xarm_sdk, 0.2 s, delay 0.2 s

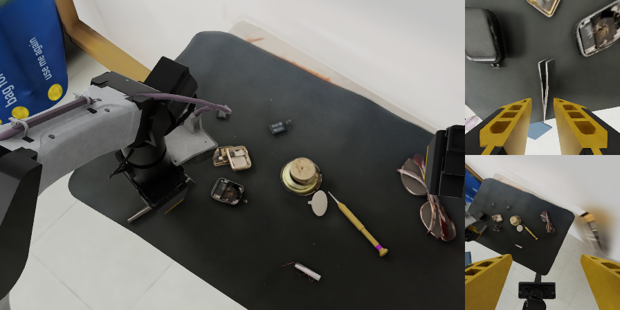R 277 -274 310, 47 -1 -88, 0 -100 1, 94. L 335 113 31, 4 -2 -100, -67 -74 -1, 30. Camera -20 -50 819, 48 7 -88, 14 -99 0
right.set_servo_cartesian([276.6, -273.9, 309.8, 179.1, -28.1, 0.7])
right.set_gripper_position(850)
left.set_servo_cartesian([334.7, 112.8, 31.0, -179.3, -2.3, -41.9])
left.set_gripper_position(273)

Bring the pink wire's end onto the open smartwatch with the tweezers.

right.set_servo_cartesian([276.7, -273.9, 309.9, 179.1, -28.1, 0.7])
left.set_servo_cartesian([327.1, 116.7, 8.7, -180.3, 0.6, -42.4])
left.set_gripper_position(269)
